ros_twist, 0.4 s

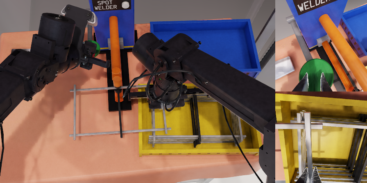R 300 -94 109, -1 0 -100, -1 -100 0, 5. L 430 83 195, 62 -30 -72, -43 -90 0, 16. Camera 1 -3 868, 41 -4 -91, -8 -100 1

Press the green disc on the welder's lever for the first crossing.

right_twist: {linear: {x: 0.000, y: 0.000, z: 0.000}, angular: {x: 0.00, y: 0.00, z: 0.00}}
right_gripper: {position: 0.000}
left_twist: {linear: {x: 0.006, y: -0.002, z: -0.061}, angular: {x: 0.00, y: 0.01, z: 0.00}}
left_gripper: {position: 0.015}
